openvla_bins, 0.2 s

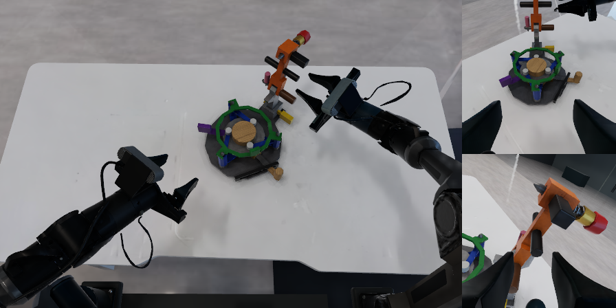R 169 -150 780, -69 -53 49, 60 -80 -1, 35. L -101 34 659, 54 -39 74, 77 58 -26, 69. Camera 852, -1 -40 -92

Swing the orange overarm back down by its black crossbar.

119 122 132 128 128 128 91 128 128 128 128 128 128 178
